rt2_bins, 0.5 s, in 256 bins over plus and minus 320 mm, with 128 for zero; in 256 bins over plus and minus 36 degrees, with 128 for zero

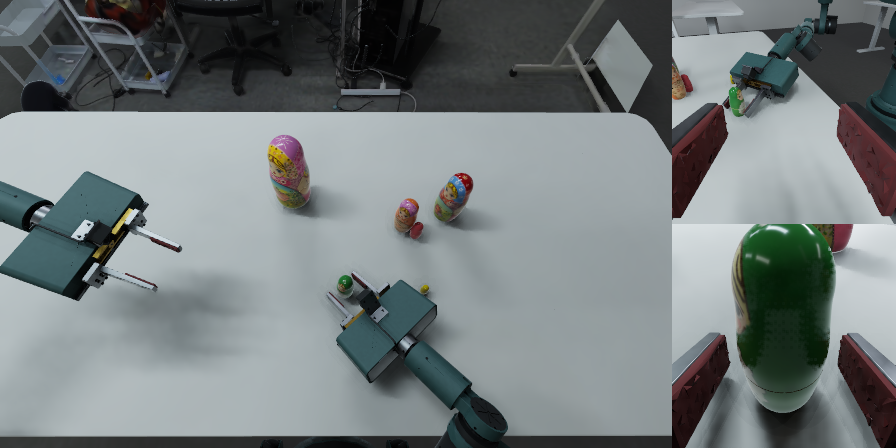R 525 -19 19, 71 62 -34, 66 -75 1, 51. L 508 237 183, -31 -92 -26, -95 32 0, 50. Base. Head 0 62. Camera 352 0 589, 47 0 -88, 0 -100 0

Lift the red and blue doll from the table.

0 123 124 135 130 128 128 106 128 128 128 128 128 128 110 128 128 128 128 128
